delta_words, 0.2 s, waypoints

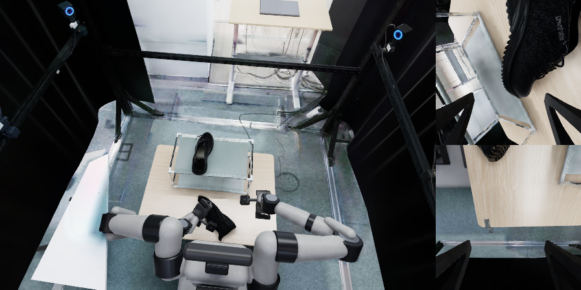R 232 1167 406, 1 100 2, 10 -2 99, 89. L -42 1263 432, 39 73 56, -49 68 -55, 88. Camera 1418, 2 83 55, 100 -2 0

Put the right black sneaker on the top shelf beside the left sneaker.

L right 31 down 26 near 52 tipaway 1 ccw 1 tipright 3 open 2
